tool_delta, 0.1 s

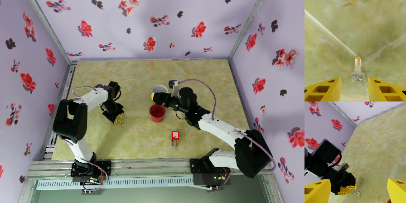R 24 735 468, -77 27 58, 57 69 44, 65. L -203 912 421, 14 98 -14, 64 2 77, 30. Camera 947, 0 86 51, 100 0 0

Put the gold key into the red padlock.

R500500500500500500501 L508505513498503498501
